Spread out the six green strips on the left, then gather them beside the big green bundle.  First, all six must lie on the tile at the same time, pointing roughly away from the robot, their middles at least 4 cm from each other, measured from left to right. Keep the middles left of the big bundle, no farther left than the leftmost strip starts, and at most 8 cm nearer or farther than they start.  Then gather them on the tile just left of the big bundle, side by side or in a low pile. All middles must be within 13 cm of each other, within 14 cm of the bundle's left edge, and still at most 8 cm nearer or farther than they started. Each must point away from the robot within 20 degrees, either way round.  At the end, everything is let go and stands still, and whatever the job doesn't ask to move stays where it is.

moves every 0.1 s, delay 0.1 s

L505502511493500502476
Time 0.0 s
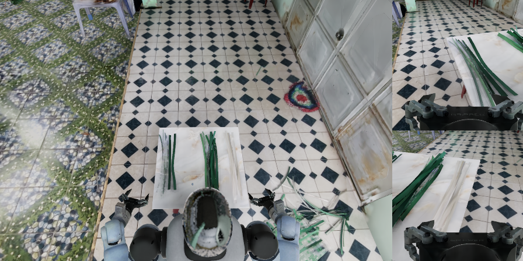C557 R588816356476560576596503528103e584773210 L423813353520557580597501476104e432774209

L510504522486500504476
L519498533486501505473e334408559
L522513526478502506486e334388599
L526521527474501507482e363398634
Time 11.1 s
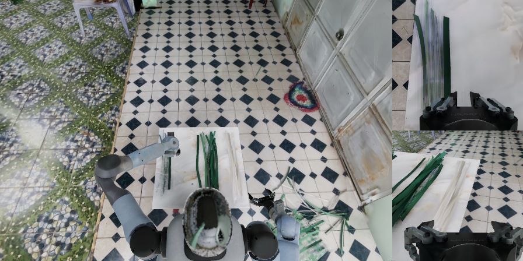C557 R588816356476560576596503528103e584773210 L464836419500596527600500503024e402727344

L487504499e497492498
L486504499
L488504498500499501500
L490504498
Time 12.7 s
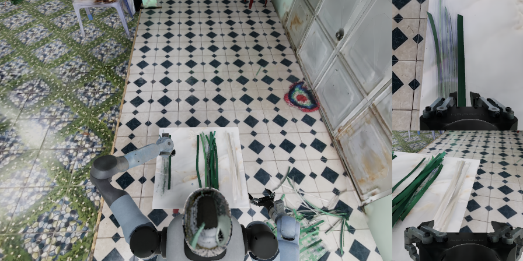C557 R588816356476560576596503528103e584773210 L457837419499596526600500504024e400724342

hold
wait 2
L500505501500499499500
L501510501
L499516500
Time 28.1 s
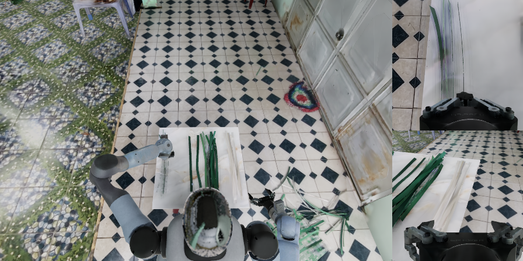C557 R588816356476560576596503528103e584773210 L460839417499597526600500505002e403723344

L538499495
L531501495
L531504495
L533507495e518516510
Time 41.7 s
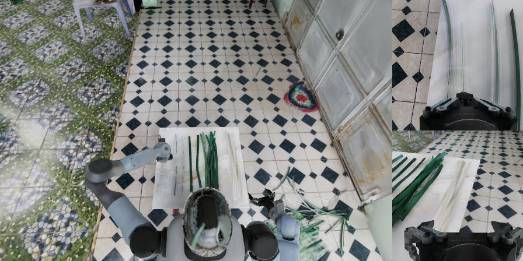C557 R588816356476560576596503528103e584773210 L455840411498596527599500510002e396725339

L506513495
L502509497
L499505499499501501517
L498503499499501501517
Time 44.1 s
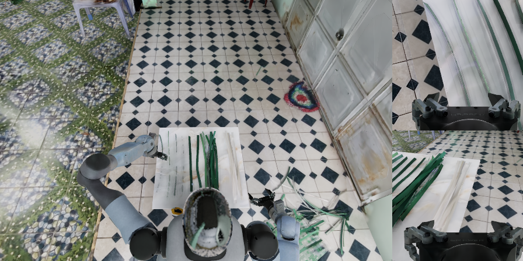C557 R588816356476560576596503528103e584773210 L442836413514598515587495450102e398706338

L493503495506556509500e525472512
L492502495506556510500
L491502496506552510500
L493503497506551509500
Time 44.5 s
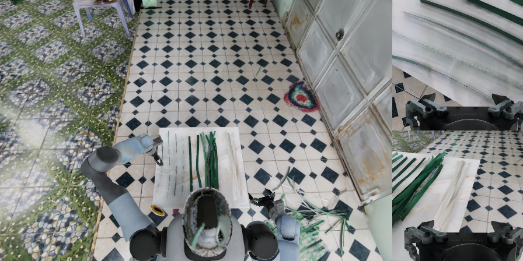C557 R588816356476560576596503528103e584773210 L441836412514598515532510406103e405699342

L494502497503529505500
L493502497500506502500
L493502498
L494502498
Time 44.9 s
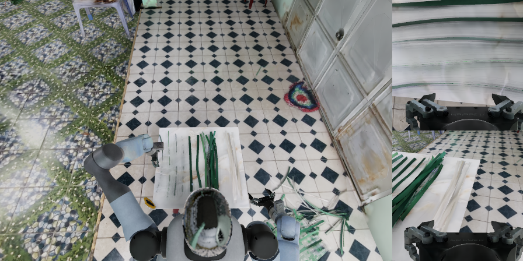C557 R588816356476560576596503528103e584773210 L441836412514598514506513401103e408696343

L495502498
L495502498
L497502499
L498501499
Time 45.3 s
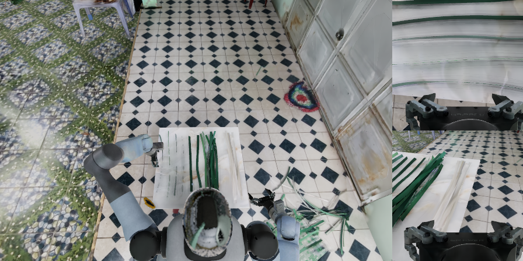C557 R588816356476560576596503528103e584773210 L440837411513598514507513401103e408697343

hold
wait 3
L499509499496501497500
L498518498493502493500
L499521501492502491500
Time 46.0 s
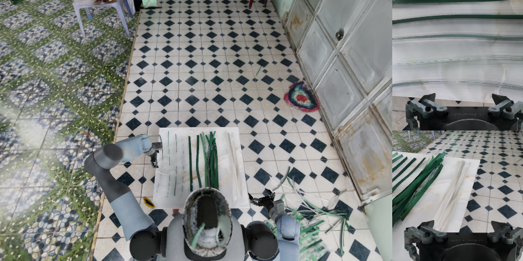C557 R588816356476560576596503528103e584773210 L439842409519598506504505400103e408701345

L503517503492502490500
L511513506496501494500
L518511507
L530505504
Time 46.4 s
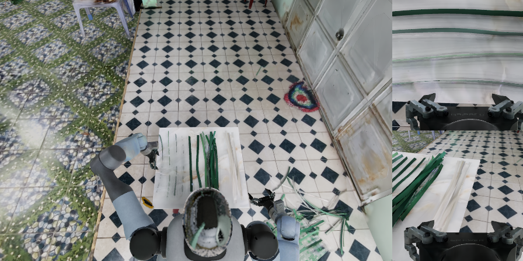C557 R588816356476560576596503528103e584773210 L442847410526597500503500400103e410708348

L532500502
L538498501
L541498501
L544498501
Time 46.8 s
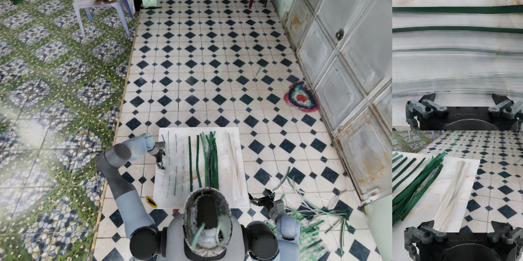C557 R588816356476560576596503528103e584773210 L454847411525597501504500400103e414709351

L543499500e511505506
L543499499e510506506
L543498499
L544498500
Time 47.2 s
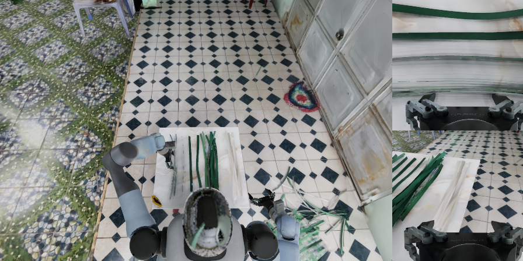C557 R588816356476560576596503528103e584773210 L468847411525597501504500400103e420710354

L543498500
L541498500
L539498501
L534498502
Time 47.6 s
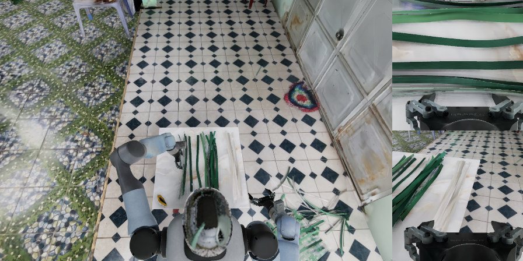C557 R588816356476560576596503528103e584773210 L484847411525597501503500400103e427712357

L530498501e507510503
L524498502e502511502
L522498500
L507489501
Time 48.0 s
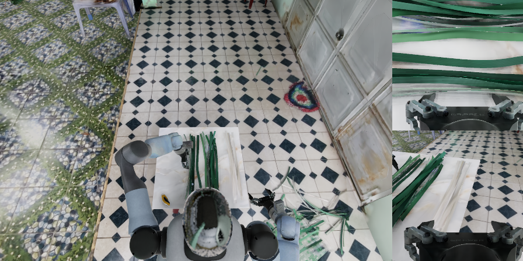C557 R588816356476560576596503528103e584773210 L491847412526597500503500400103e428713357

L496480501
L488464503
L487454502
L488450502e479471486
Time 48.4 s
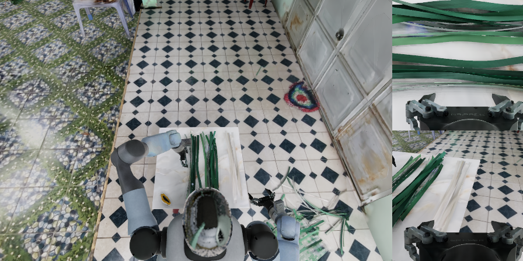C557 R588816356476560576596503528103e584773210 L487836412526596500503499400103e424707355

L489451501e481473485
L499469501
L505486502
L505498499
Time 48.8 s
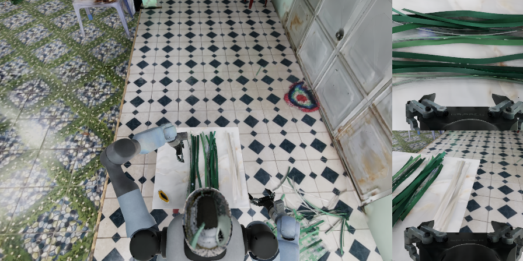C557 R588816356476560576596503528103e584773210 L483824412526597501504500400103e420699351

L504498500
L504498500
L504498500
L503498500
L502499500
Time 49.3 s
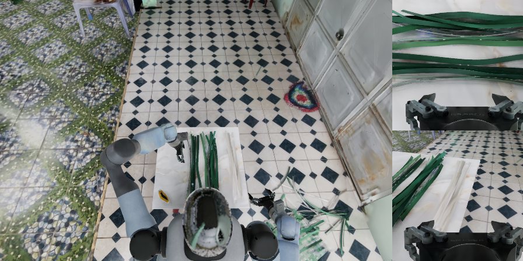C557 R588816356476560576596503528103e584773210 L484823412526596501503500400103e420699351

hold
hold
hold
hold
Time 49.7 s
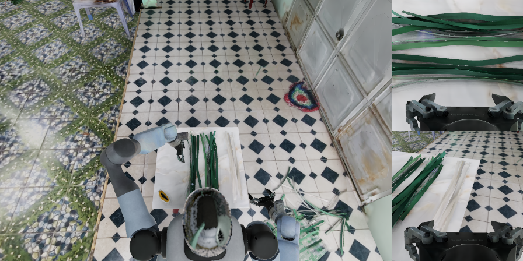C557 R588816356476560576596503528103e584773210 L484823412526596501503500400103e420699351

hold
hold
hold
hold
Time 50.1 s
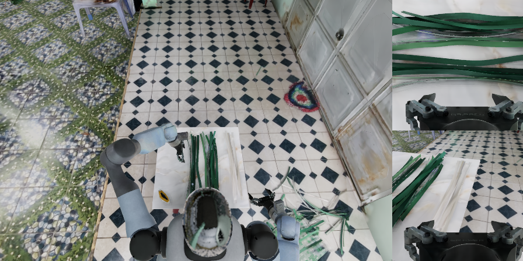C557 R588816356476560576596503528103e584773210 L484823412526596501503500400103e420699351

hold
hold
hold
hold
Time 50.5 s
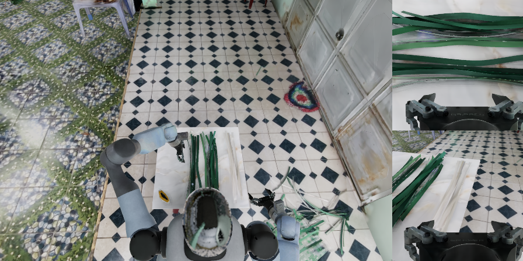C557 R588816356476560576596503528103e584773210 L484823412526596501503500400103e420699351

done
